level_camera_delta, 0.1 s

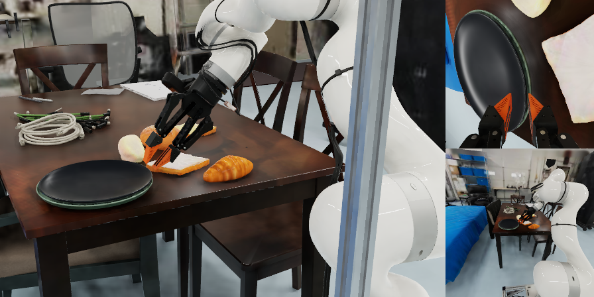R -163 452 1250, -61 74 -27, 68 67 29, 25. Camera 508, 0 32 95, 100 0 0

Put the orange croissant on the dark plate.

R513467508500501500501
